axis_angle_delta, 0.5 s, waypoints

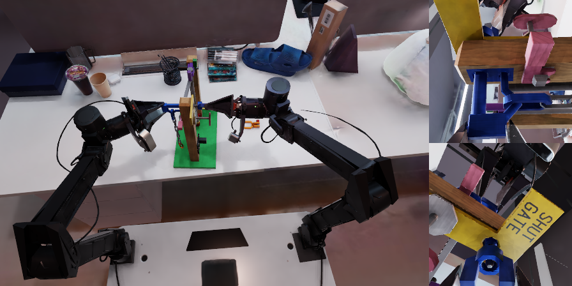R 307 -3 319, 11 99 1, -58 5 81, 37. L 320 133 310, 40 -92 2, -1 -3 -100, 28. Camera -145 8 863, 52 -3 -85, -8 -100 -2

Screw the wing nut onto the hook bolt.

right position: 0.1 0.2 0.0; rotation: 0.11 0.99 0.01 69.0; gripper: 3.2
left position: 0.0 0.0 0.0; rotation: -0.15 0.18 -0.97 0.1; gripper: 0.0
